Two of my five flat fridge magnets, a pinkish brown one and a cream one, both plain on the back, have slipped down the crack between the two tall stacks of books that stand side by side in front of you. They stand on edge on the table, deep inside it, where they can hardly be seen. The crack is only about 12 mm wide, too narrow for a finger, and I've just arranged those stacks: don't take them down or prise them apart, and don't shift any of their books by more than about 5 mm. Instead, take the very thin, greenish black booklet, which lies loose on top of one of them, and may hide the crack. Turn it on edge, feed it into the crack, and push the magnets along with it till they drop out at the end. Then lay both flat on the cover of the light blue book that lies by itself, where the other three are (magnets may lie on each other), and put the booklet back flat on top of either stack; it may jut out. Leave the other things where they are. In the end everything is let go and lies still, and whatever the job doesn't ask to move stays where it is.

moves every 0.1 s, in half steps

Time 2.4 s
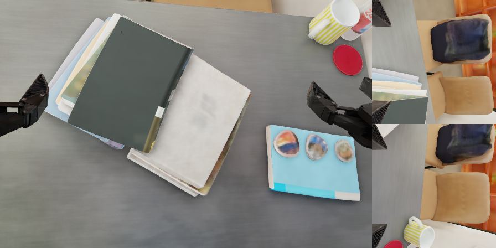C570 R596636314484559579598500519108e633619195 L460634304519557580598497479109e472624185

L504504494504502506460
L507506488509506513460
L516516475513510519460
L516522469516512523460
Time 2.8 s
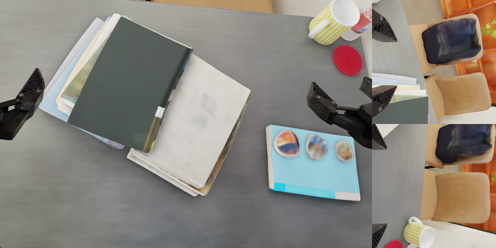C570 R596636314484559579598500519108e633619195 L461633302517551584596511474067e476620174

L521528463514512523460e508432392
L519530461514512525460e488422401
L523532460514514527469
L523534462514514525482
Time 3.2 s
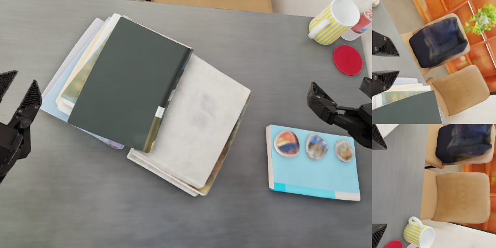C570 R596636314484559579598500519108e633619195 L465636297516542589589534468022e477607157

L523530466516514525492e472436450
L521530467516512525500e453436460
L527534466514514527500
L527530468516514525500
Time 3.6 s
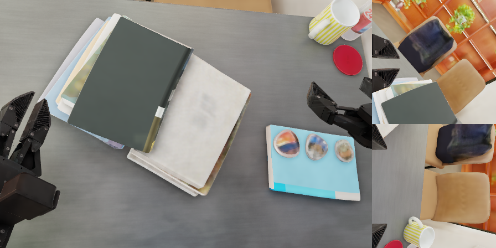C570 R596636314484559579598500519108e633619195 L470640291517532593576556467018e471598150

L524528472516514525500e462470493
L522528474516514527500e454474498
L528528474516516527500
L526528476518514525500
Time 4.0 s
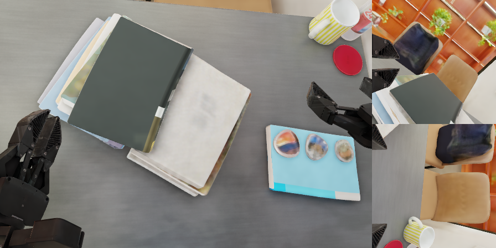C570 R596636314484559579598500519108e633619195 L474644286521522595560574470018e466594149

L526526478518512525500
L525524482518512525500
L525522484518514525500e481506513
L525522486518514527500e479508514
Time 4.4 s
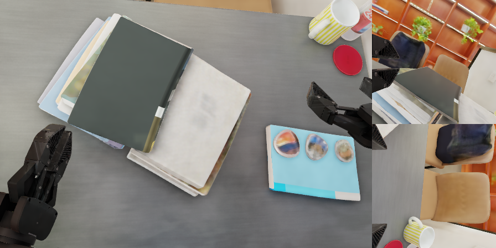C570 R596636314484559579598500519108e633619195 L479648283526513596541588477018e464596151

L527522486518514527500
L529522486520514526500
L527522488520514526500
L525522490516512523500
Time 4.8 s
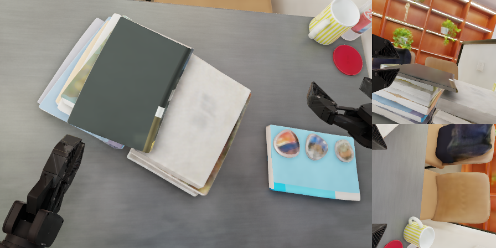C570 R596636314484559579598500519108e633619195 L485652279534506594521597487018e463598153

L516514495511508515500
L512510497509506513500
L512510497511506513500
L512510497509506511500
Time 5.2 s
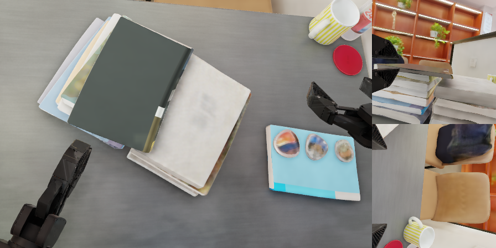C570 R596636314484559579598500519108e633619195 L488654278538502592510599494018e463600155

L510510497507504511500
L508506499505504508500
L508506499504504506500
L508506499506504506500
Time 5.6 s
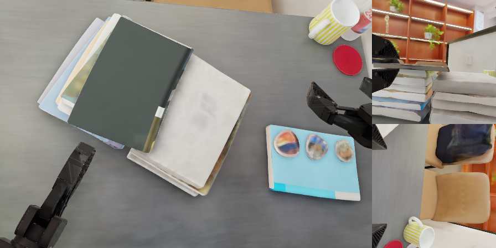C570 R596636314484559579598500519108e633619195 L490656278541501591504600497018e463601156

L508506497505504508500
L506506498506502506500
L504502500
hold
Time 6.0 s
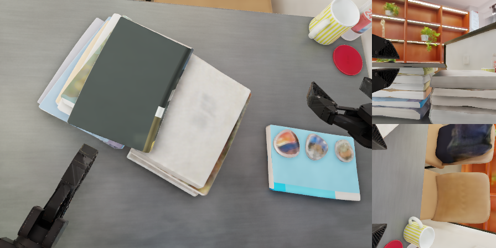C570 R596636314484559579598500519108e633619195 L491657277542499591501600500018e463602156

hold
hold
L501502514
L500502528
L499500534
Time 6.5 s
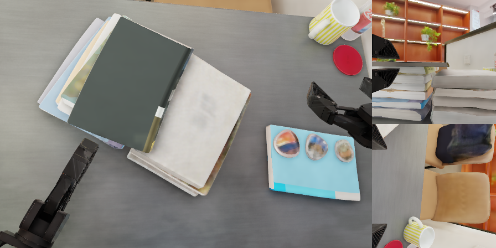C570 R596636314484559579598500519108e633619195 L491657281542500591501600500018e463603158

L502500528
L502500522500500502500
L501500512
L501498510
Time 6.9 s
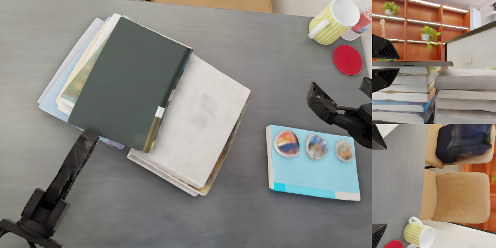C570 R596636314484559579598500519108e633619195 L491657284542500591500600500018e463605160

L501500512
L501500512
L499500512
L499500512
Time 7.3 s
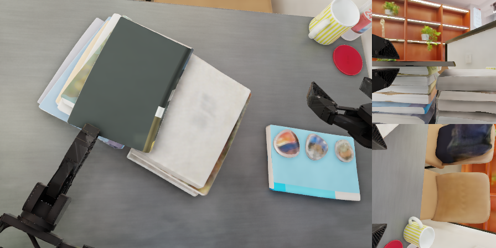C570 R596636314484559579598500519108e633619195 L491657286542500591500600500018e463607161

L501500512
L502500506
hold
hold
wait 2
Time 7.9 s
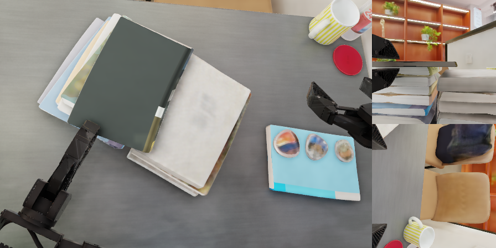C570 R596636314484559579598500519108e633619195 L491657288542500591500600500018e463607162

L500502500500498500482
L500502500500498500482
L500500500500500500489
L500498500500500500494
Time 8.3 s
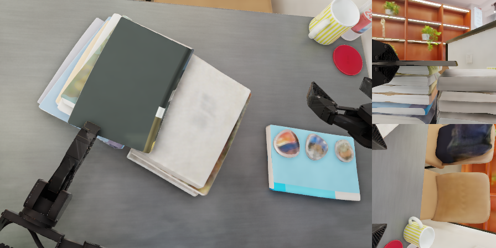C570 R596636314484559579598500519108e633619195 L491657288541500591500600500006e463607162

L500500500500500500494
L500500500500500500494
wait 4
L498476498500500498494
L498454498498500498494
L497448482493498485494
L497454466488498473494
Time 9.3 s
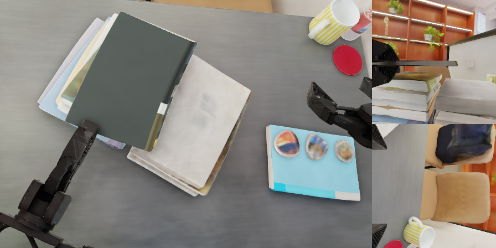C570 R596636314484559579598500519108e633619195 L490649286540500591508600496006e462603158

L495468456484500469494
L493470455482500469494
L496474454482498469494
L496474454482498469494
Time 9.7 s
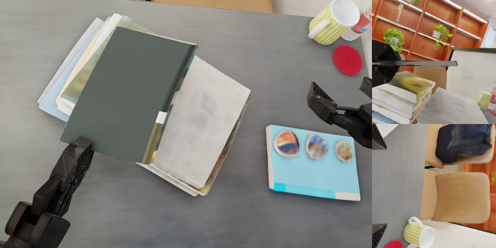C570 R596636314484559579598500519108e633619195 L489643277539502592532594485006e460594152

L496476454482500469494
L496476454482500469494
L498478454480500468494
L498480454480500468494
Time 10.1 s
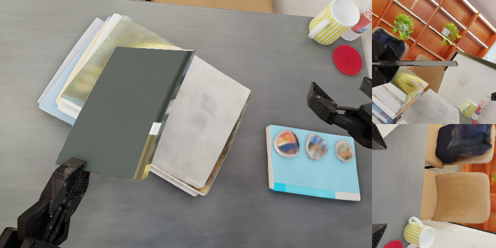C570 R596636314484559579598500519108e633619195 L488638268539505592553581473006e458584148

L498480454480498468494
L498482454480498470494
L498482454480500470494
L498482454478500468494
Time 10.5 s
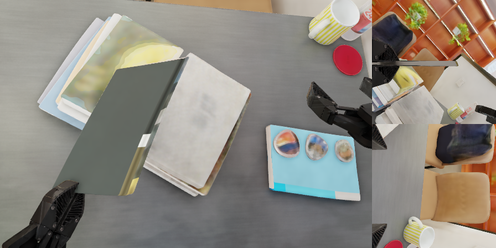C570 R596636314484559579598500519108e633619195 L487635259539509592570562464006e454573146

L498482454478500468494
L500484454478500470494
L498484454476500470494
L500484454476500470494
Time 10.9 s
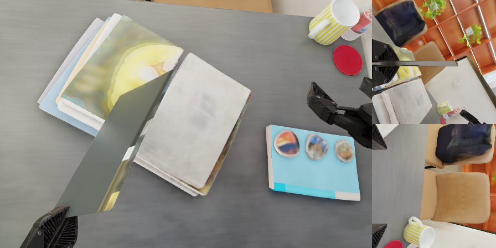C570 R596636314484559579598500519108e633619195 L485631250541515590582538457006e449561146

L500486454476500470494
L499488458478500474494
L500492470487500483494
L502492476489500485494
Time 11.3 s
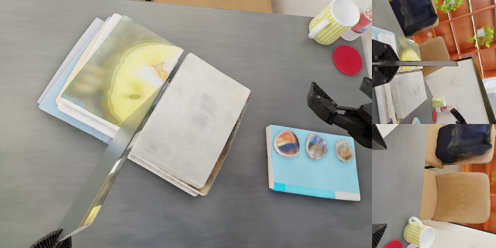C570 R596636314484559579598500519108e633619195 L485629244542519589586521454006e445553149

L500494478487500485494
L502494478489500487494
L501492482493500489494
L503494488495500492494
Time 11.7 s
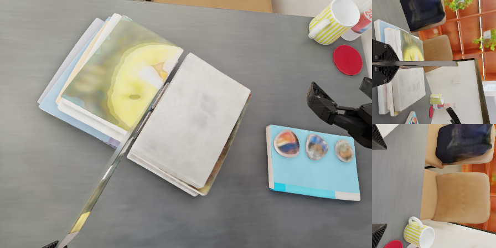C570 R596636314484559579598500519108e633619195 L484628240544522587588509454006e442548152

L503496488495500492494
L503494488495502492494
L501496488495502492494
L501496488495500492494
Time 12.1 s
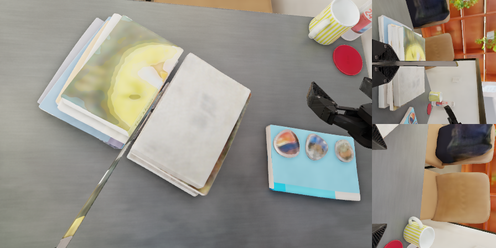C570 R596636314484559579598500519108e633619195 L484628238545523586588502453006e440546154

L501496490496500494494
L502498494
hold
hold
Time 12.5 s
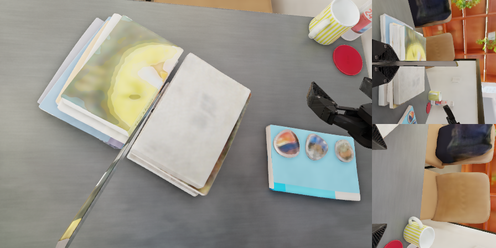C570 R596636314484559579598500519108e633619195 L484628237545523586589500453006e439546154

hold
L500510500
L500522500
L500532502
L500536502
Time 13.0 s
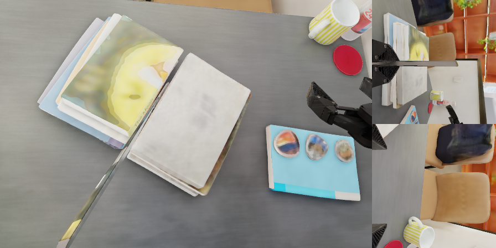C570 R596636314484559579598500519108e633619195 L484632237545523586588499453006e439550154

L500540502
L500540502502498500494
L500540502e511550491
L500540502
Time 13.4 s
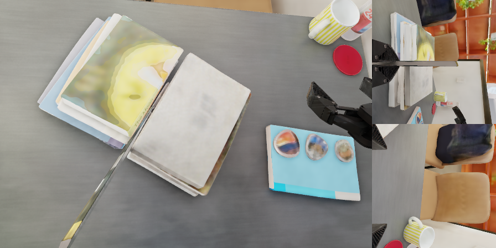C570 R596636314484559579598500519108e633619195 L484641236545523586589500454006e440559153

L500542504504500498494
L500542504
L500542504
L500540504
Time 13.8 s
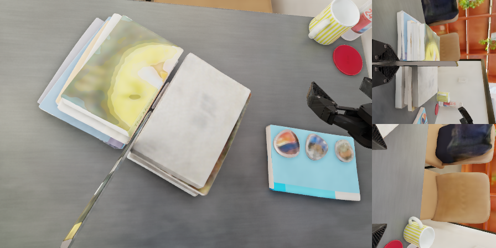C570 R596636314484559579598500519108e633619195 L484650236545522587589500454006e441569153

L502540506
L503538508504500498494
L508526521
L516516533
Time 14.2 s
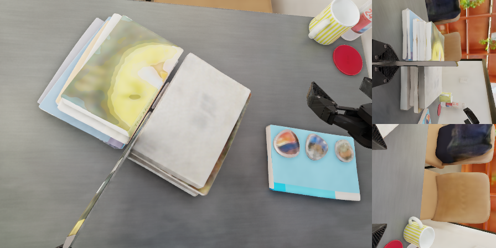C570 R596636314484559579598500519108e633619195 L485657238545521587589500454006e443576154

L519504542
L521498542
L521494542e508512499
L521494542e508512499
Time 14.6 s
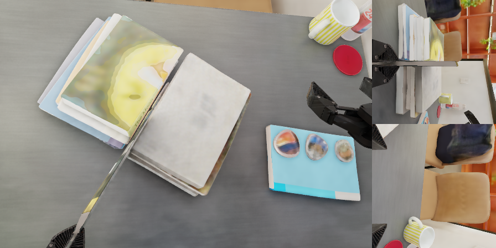C570 R596636314484559579598500519108e633619195 L489657246545521587589499454006e444579155

L521494544
L521494544
L521494542
L521494542
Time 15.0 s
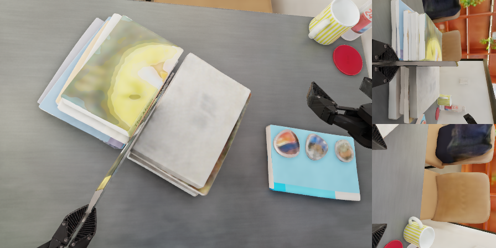C570 R596636314484559579598500519108e633619195 L493657254545521587589500454006e444582156

L521494542
L521494544
L521494544
L521494544
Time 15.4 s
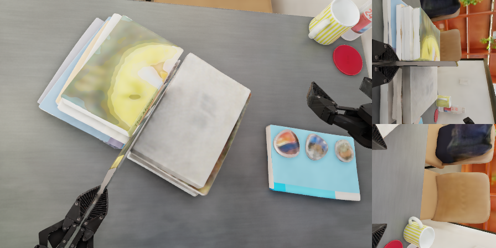C570 R596636314484559579598500519108e633619195 L497657261546521587589500454006e444585157

L521494542
L521492542
L521490542e512522503
L521490544e512522503
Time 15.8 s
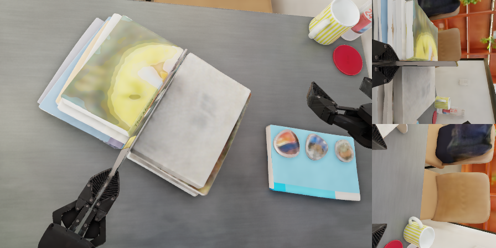C570 R596636314484559579598500519108e633619195 L501657269545521587589500454006e445589159

L521486544500500502494
L521482544498500502494
L521476542496500502494
L521476542
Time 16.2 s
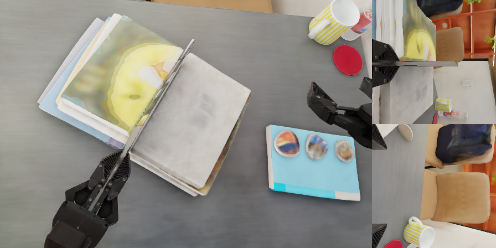C570 R596636314484559579598500519108e633619195 L505655276545525586589499454006e445591161

L523474544498500502494
L523478544
L523482544
L523490544500500500494
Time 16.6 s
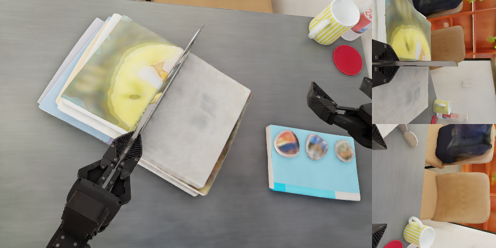C570 R596636314484559579598500519108e633619195 L509653283545527585589500454006e445595163

L514492527
L512488525
L514494527
L516492529e517526507
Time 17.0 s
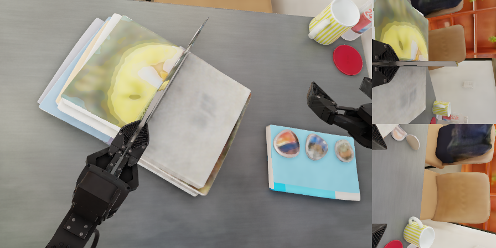C570 R596636314484559579598500519108e633619195 L512653289544528585589500454006e446599166

L511492519e516518503
L507492515
L507494515
L509494515
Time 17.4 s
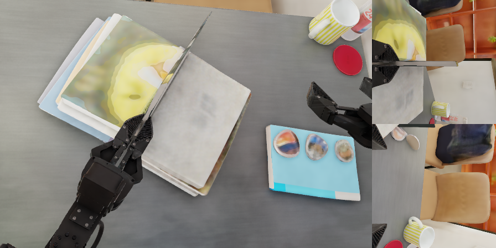C570 R596636314484559579598500519108e633619195 L513653292544527585589499454006e448602167

L509494515
L507494513
L507494513
L507494513
